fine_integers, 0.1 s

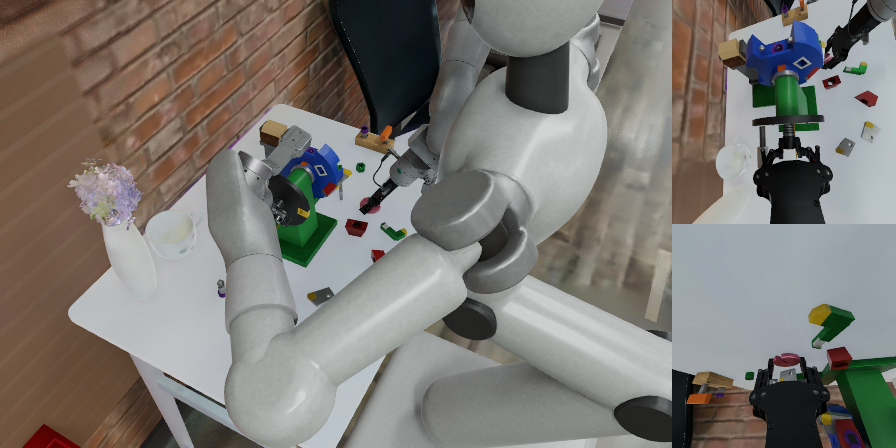R 308 -173 20, 49 -6 -87, 12 99 0, 49. L 416 71 156, 22 -52 -83, -97 -1 -25, 22. Camera -76 710 983, 32 -60 -73, -88 -47 0
30835,-17274,2003,1526,26211,-451,4877,41603,7148,15569,19280,-20553,8133,2200

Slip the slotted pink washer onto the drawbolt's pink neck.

30900,-17270,4129,1544,26195,-399,652,41608,6912,15664,19208,-20538,8203,0
